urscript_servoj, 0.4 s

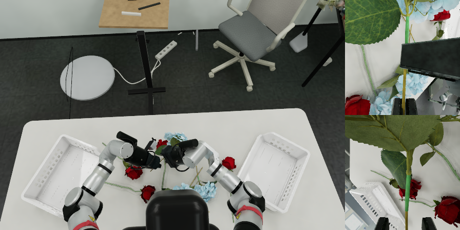R joints -57 -32 37 -85 -62 60 0, 430 12 204, 20 58 -79, -67 -50 -54, 35. L joints -59 37 -33 -73 89 75 82, 388 48 207, -13 -65 -75, -26 -70 66, 1. Camera 44 -10 1417, 46 -2 -89, -4 -100 0
servoj([-0.9924, -0.5657, 0.6482, -1.4754, -1.0835, 1.0535, -0.0005]) # right
rq_move(154) # right
servoj([-1.0214, 0.6492, -0.5819, -1.2675, 1.5476, 1.3140, 1.4253]) # left
rq_move(253) # left

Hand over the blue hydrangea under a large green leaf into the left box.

servoj([-0.9766, -0.6268, 0.6198, -1.5665, -1.1072, 1.0965, 0.0334]) # right
rq_move(152) # right
rq_move(255) # left
